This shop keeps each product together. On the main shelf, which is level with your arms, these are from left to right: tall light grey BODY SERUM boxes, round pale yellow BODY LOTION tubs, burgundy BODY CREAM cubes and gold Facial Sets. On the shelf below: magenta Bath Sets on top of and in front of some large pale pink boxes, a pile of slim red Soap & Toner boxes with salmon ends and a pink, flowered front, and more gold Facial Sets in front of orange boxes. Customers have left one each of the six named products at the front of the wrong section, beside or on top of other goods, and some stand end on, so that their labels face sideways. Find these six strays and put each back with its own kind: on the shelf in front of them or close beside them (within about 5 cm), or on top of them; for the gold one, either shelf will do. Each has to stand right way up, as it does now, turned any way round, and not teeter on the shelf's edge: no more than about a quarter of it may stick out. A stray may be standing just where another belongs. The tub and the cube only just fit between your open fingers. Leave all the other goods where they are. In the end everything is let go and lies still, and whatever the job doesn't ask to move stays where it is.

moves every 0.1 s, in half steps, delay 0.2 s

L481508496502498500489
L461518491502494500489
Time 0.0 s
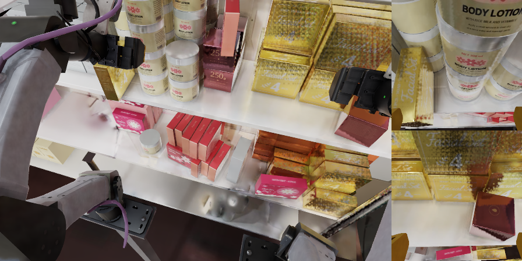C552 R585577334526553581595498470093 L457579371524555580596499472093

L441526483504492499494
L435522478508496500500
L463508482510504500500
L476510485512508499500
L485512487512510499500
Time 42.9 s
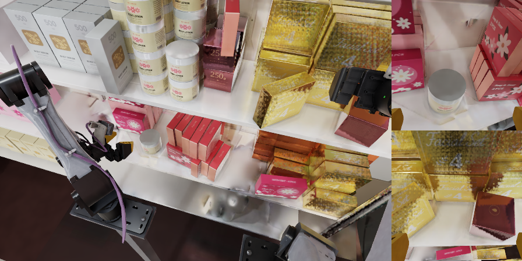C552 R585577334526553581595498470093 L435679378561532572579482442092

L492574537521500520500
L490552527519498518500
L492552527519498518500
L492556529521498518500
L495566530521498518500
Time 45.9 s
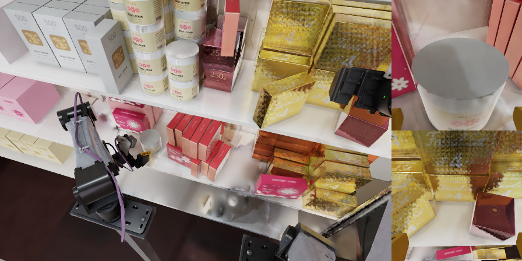C552 R585577334526553581595498470093 L443712393567523571573498431092

hold
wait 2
L517506512501508498500
L530508524505516497500
L534510523505518497500
L536508522505518495500
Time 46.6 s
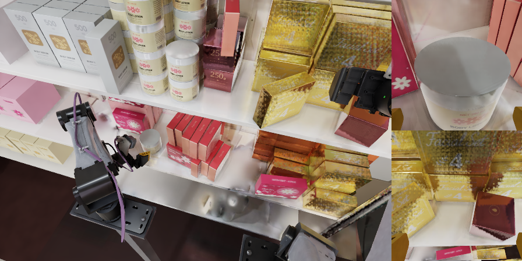C552 R585577334526553581595498470093 L443713394567522571573500431092

L537506516502518491500
L534508513499516488500
L529504510497514488500
L525500509498512490500
L525498509498512490500
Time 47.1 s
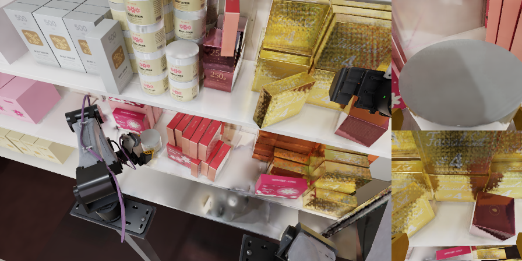C552 R585577334526553581595498470093 L448715399573519566567503426092

L525500510498512490500
L528500512498514492500
L526500512498512492500
L520500508498510492500
L515502505496508493500
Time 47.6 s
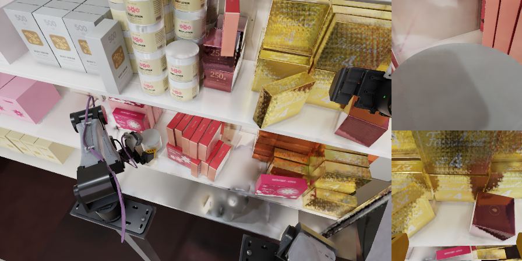C552 R585577334526553581595498470093 L450715400576517563564503423092

L513500501497506495500
L513498501497506495500
L512498499497506495500
L512498499497506495500
L510498500497506495500
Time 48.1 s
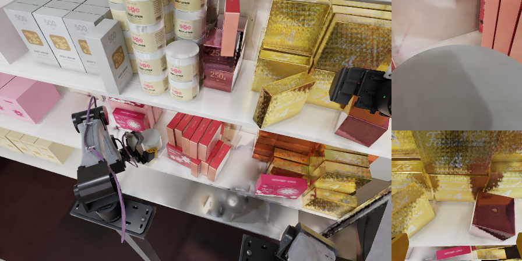C552 R585577334526553581595498470093 L451716401576517562563502422092

L506500501499504496500
L504500499
hold
L501502498
hold
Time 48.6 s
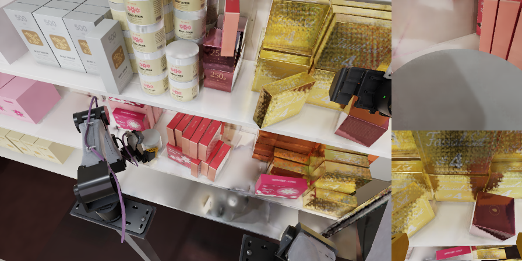C552 R585577334526553581595498470093 L452715401578515560561500421092

hold
L505500503
L510500506
L510500508
L508500506
L503500505
L501500504
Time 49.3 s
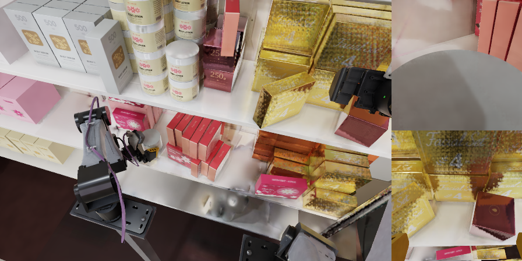C552 R585577334526553581595498470093 L453715402579515560560499420092

L499500504
L499500504
L499500504
hold
hold
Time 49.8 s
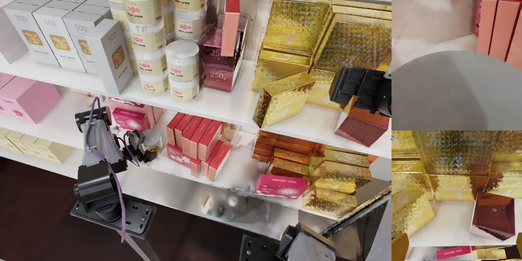C552 R585577334526553581595498470093 L453715402579515560561499420092

hold
hold
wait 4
L499500502500500500478
L498500500500500500478
L498500500500500500481
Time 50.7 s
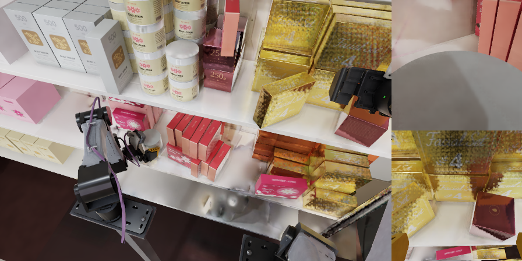C552 R585577334526553581595498470093 L453715402578515560561500421090

L500500500500500500481
L498500500500500500481
L498482500
L498464500
L500464500
L497464507
L495466515
L492466520
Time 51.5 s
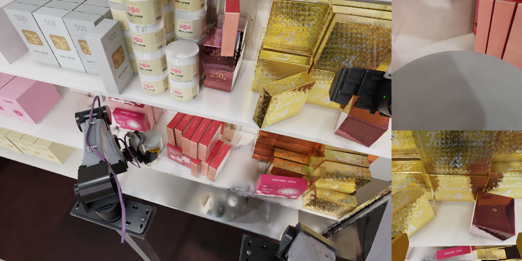C552 R585577334526553581595498470093 L454715399578517560562498421090

L492466520
L492466520
L492468520506502501490
L494470520509502502490
L495476515509502502490
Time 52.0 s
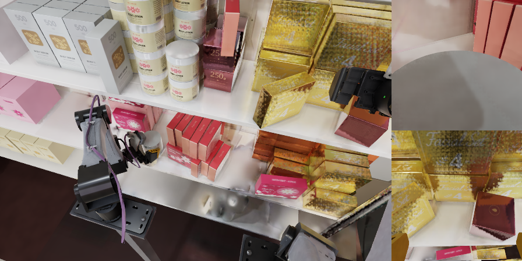C552 R585577334526553581595498470093 L454714400578517560562496422090

L497486507
L501494498
L503498495
L503498495
hold
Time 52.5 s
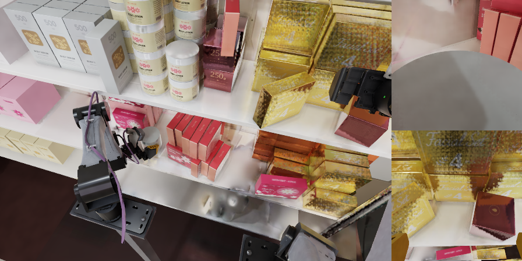C552 R585577334526553581595498470093 L453712402578516561562498421090

hold
hold
hold
hold
hold
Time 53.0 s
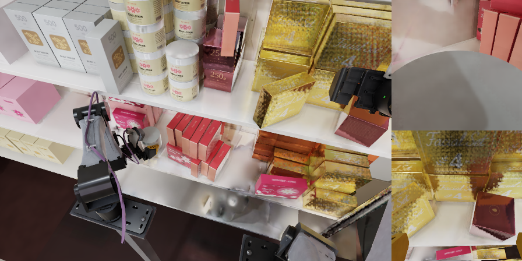C552 R585577334526553581595498470093 L453711402578516561562499421090

hold
hold
hold
L487494478498498499490
L472484459498494499490
L462470443500492498490
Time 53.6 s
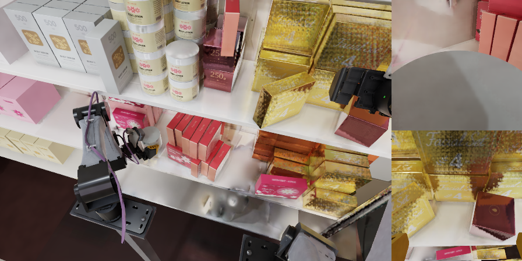C552 R585577334526553581595498470093 L454711401578516560561499421090

L448452447506490501490
L455452466511492504490
L457436465512492507490
L457424457510492506490
L454402445503488505490
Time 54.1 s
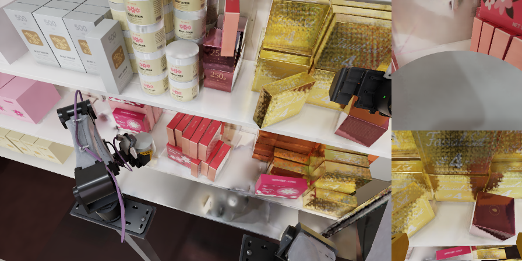C552 R585577334526553581595498470093 L446705390573516566568495426090

L451394442501486504490
L456388445497486503490
L464386445494488501490
L474388442491486498490
L479392439488486495490
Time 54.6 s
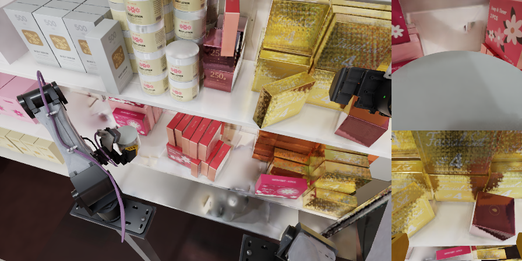C552 R585577334526553581595498470093 L434681382563518576577502436090

L489400437486486491490
L495406435485486487490
L504410437484486485490
L511416436483484481490
L522422437483486479490
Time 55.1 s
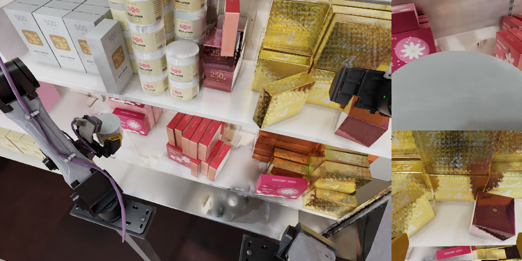C552 R585577334526553581595498470093 L426655373551521583584509446090

L527424442482486477490
L534428453482488476490
L542430459482490476490
L546432467479492472490
L544432471479492470490
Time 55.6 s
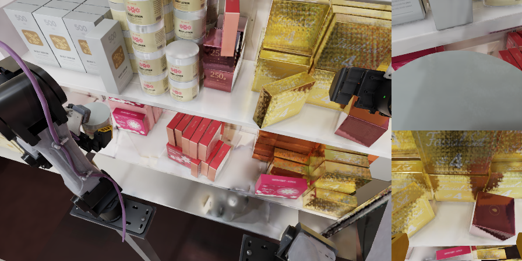C552 R585577334526553581595498470093 L427633365542521588588513454090

L550426476477490471490
L555418479475490471490
L560404484473490473490
L558392486471490474490
L555386491470488476490
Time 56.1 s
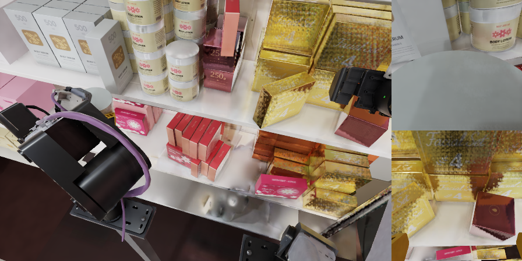C552 R585577334526553581595498470093 L436614361539522589590512458090

L553388491468484479490
L553398498469482481490
L548404503470476485490
L537420508474472488490
L525430510482466492490
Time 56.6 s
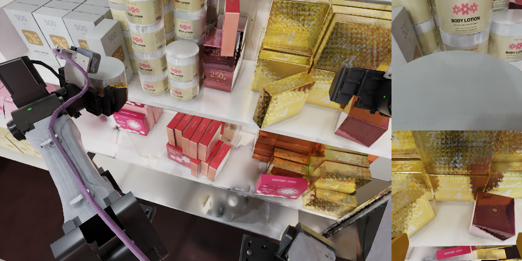C552 R585577334526553581595498470093 L452589360543527586589506454090

L511446510488460493490
L502448508495458497490
L495446505503454497490
L491436504512454497490
L487430507520452497490
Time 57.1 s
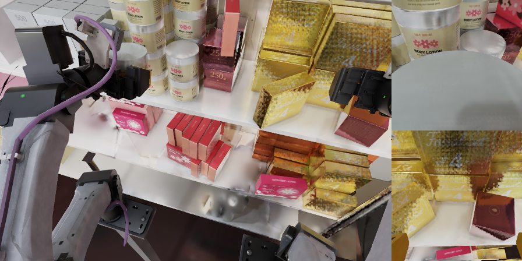C552 R585577334526553581595498470093 L466583359542535584590497456090

L482426512524450496490
L482422521527448494490
L484414528531446491490
L497408538532442488490
L511408545532438486490
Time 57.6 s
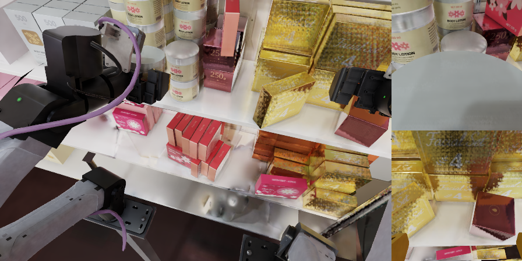C552 R585577334526553581595498470093 L475581354538534586592500460090

L522410550531436484490
L518410551531434482490
L509412547530436479490
L493412539529444477490
L487418532527450477490
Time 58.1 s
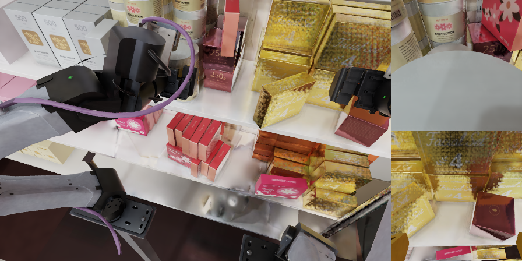C552 R585577334526553581595498470093 L490580360523531592596507474090

L488424528526456479490
L494434526523460482490
L495442522519466485490
L492444518518468488490
L490444517518470488490
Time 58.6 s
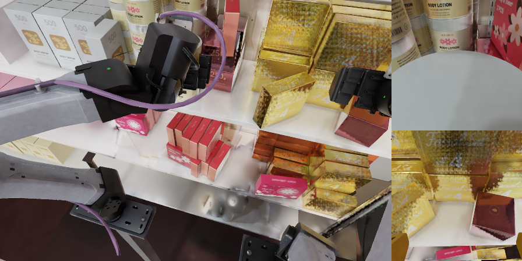C552 R585577334526553581595498470093 L494578363512525596599505486090

L490444517518470488490
L492448516518470490490
L491450514516470490490
L486448511516472490490
L480446511516474490490
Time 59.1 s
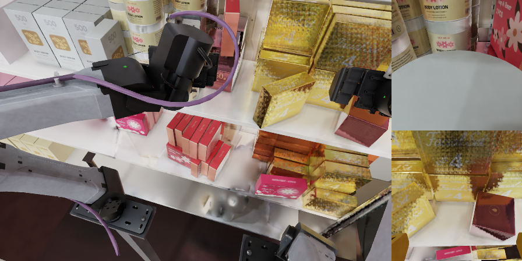C552 R585577334526553581595498470093 L497578365509524597599504490090

L476446510516474490490
L476448510516476490490
L475450508515476492490
L475450508515476492490
L475456508513478495490
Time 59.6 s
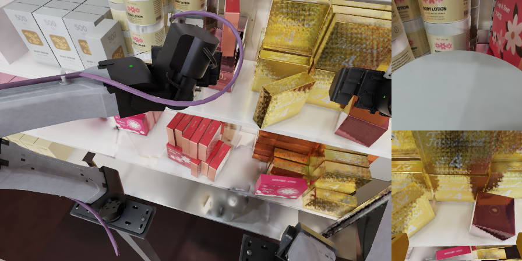C552 R585577334526553581595498470093 L497577365508523597600502492090

L477472506510480498490
L480488503506484501490
L484496502503488503490
L490500500501492504490
L494500499
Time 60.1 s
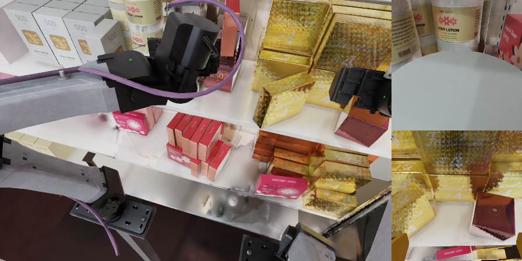C552 R585577334526553581595498470093 L495571366500517599600499500090

hold
hold
L500506500
L500506500
L500506500
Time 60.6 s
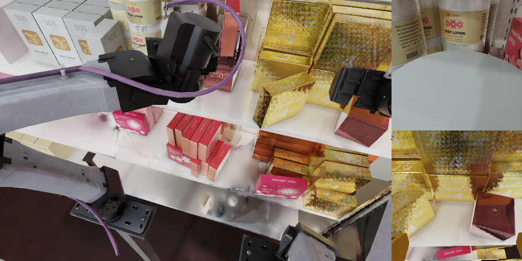C552 R585577334526553581595498470093 L494571366498516599600498502090

L500504500
L500504500
hold
hold
hold
hold
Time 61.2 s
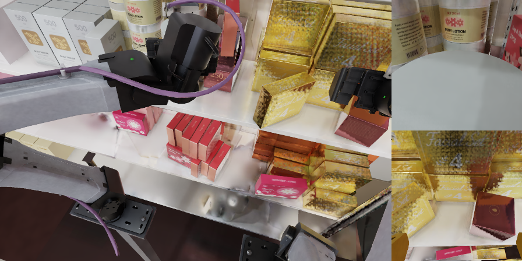C552 R585577334526553581595498470093 L494571366498517599600500502090

L504508526500496498490
L506518550498490499490
L508522568500486498490
L507518572501484496490
L507504564504488493490
L505492556506490490490
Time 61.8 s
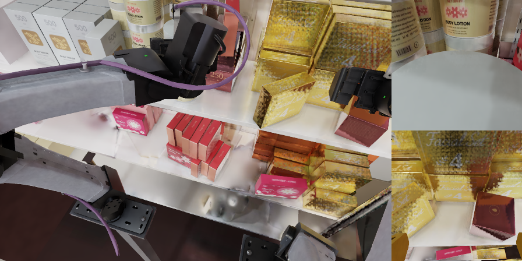C552 R585577334526553581595498470093 L494577375489520597599504511090

L503484538508494490490
L502484533508494490490
L501488531506494492490
L502490526507496494490
L501494520505498495490
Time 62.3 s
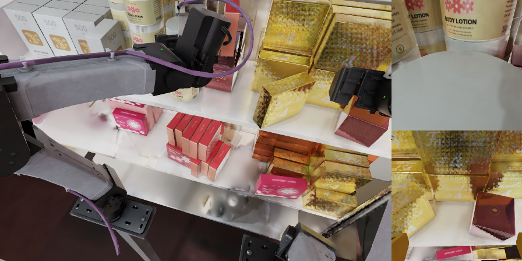C552 R585577334526553581595498470093 L494578383483520597598502517090

L501498514505500495490
L501504512505500495490
L502510510505500497490
L504518507
L501526506
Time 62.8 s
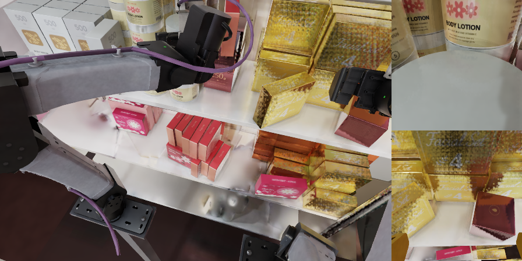C552 R585577334526553581595498470093 L494578385481518597598500519090

L499532504
L499530502
L499524502
L499520502
L499520502
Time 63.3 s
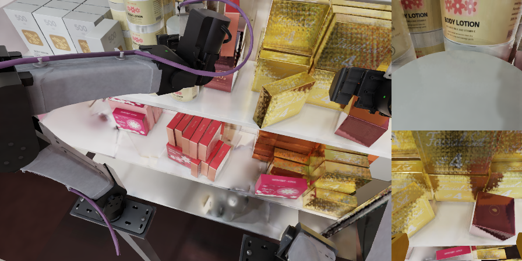C552 R585577334526553581595498470093 L494579385482517597598499519090

L499520502
L499516502
L499514502
L499514502
L498514500
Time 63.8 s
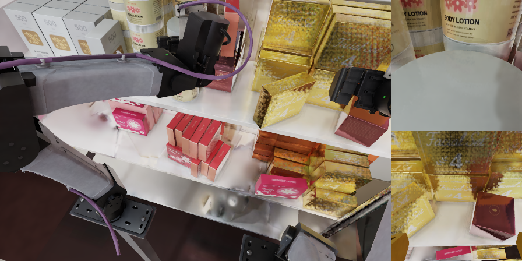C552 R585577334526553581595498470093 L494580385482516597598498519090

L498514500
L498514500495500503490
L498514500
L498514500
L500512500
L500512500
L500512500
L500504500495500503514
L500496500
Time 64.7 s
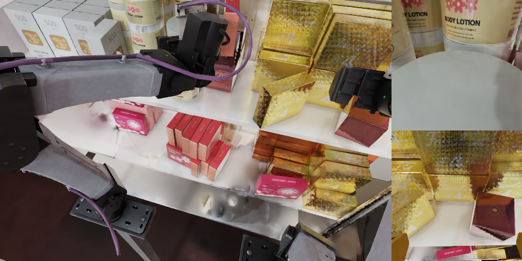C552 R585577334526553581595498470093 L494580386482516597598498519090

L503494487497504503500
L508486473499508502500
L510480463500512502500
L506478455502514501500
L504474450504516499500
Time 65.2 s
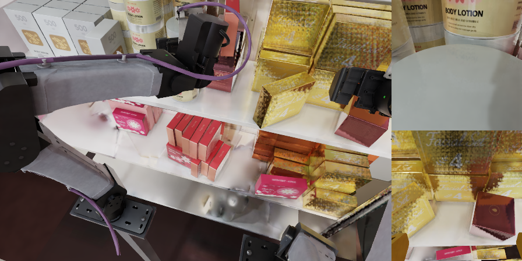C552 R585577334526553581595498470093 L494581385482518597598500518092

L502474448504516499500
L502476446504516501500
L501478444505516503500
L513482441505514503500
L521482442503512503500
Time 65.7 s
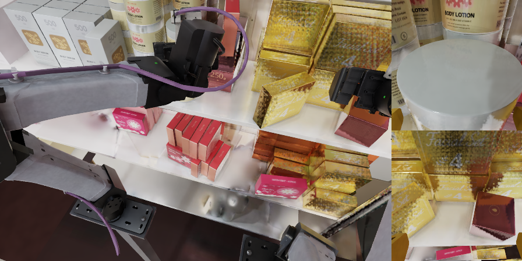C552 R585577334526553581595498470093 L495579376491517598600498509092

L538484442503510505500
L544484444503506503500
L559478453504506501500
L570474465504506499500
L548470478
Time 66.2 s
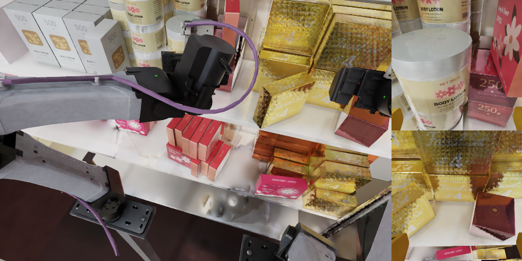C552 R585577334526553581595498470093 L504580366502517599600501498092

L544468487503502495500
L542466494503502495500
L548466495503504495500
L543472492501506496500
L533474498501504496500
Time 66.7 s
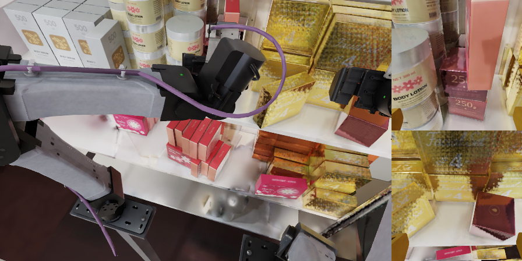C552 R585577334526553581595498470093 L515580365505517598600502494093

L524472507503504493500
L521476509501504496500
L521476509501506496500
L520472514503506493500
L520470514503506493500
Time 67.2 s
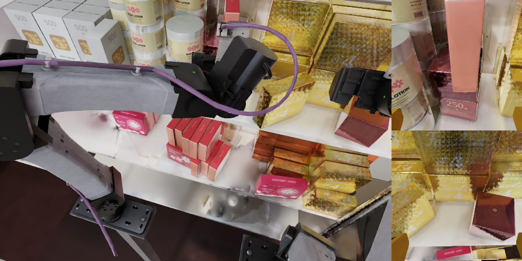C552 R585577334526553581595498470093 L518580366506519598600502493093

L522470513504506493500
L522468507504506493500
L521468501504506493500
L518466498504506493500
L516464498504504493500
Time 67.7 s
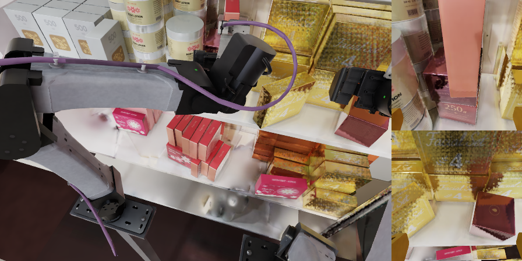C552 R585577334526553581595498470093 L519581368507519598600502492093

L514464499504504493500
L514466499504504493500
L512474497505504495500
L508484498
L505492497
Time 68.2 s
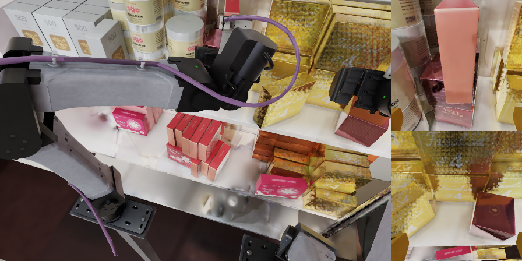C552 R585577334526553581595498470093 L520578369508518598600500491093

L503494497
L501496498
hold
hold
hold
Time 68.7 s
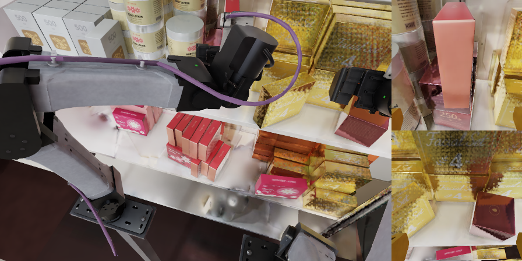C552 R585577334526553581595498470093 L521577369509517598600500491093

L500500500500500500462
L500500500500500498462
L503500512500498498481
L506502523500496498500
L510504535
L512510540498494500500
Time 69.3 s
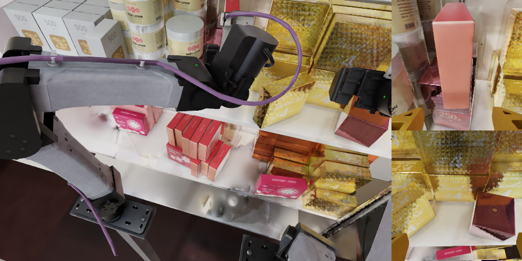C552 R585577334526553581595498470093 L522576370509517598600498491055

L508512543
L506510544
L504510542
L503508538
L506508534
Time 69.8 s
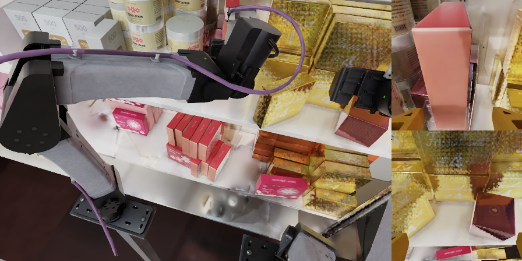C552 R585577334526553581595498470093 L523578377506518598600499494055

L506506523
L505506519
L503506520
L501506522
L500508525
